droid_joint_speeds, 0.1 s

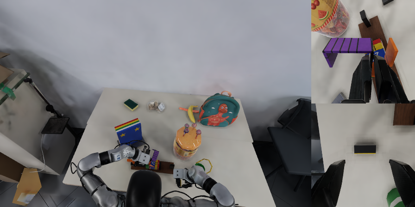R joints -84 -103 93 -35 35 26 47, 181 -198 54, 0 25 -97, 100 -3 -1, 57. L joints -98 69 -83 -23 -47 15 -37, 255 1 133, 7 -70 -71, -89 27 -36, 4. Camera -78 -38 1030, 64 3 -77, 8 -100 3

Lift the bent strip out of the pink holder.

[0.00, 0.00, 0.00, 0.00, 0.00, 0.00, 0.00, 0.30, 0.27, 0.24, 0.11, -0.25, -0.45, 0.01, 0.59, 1.00]
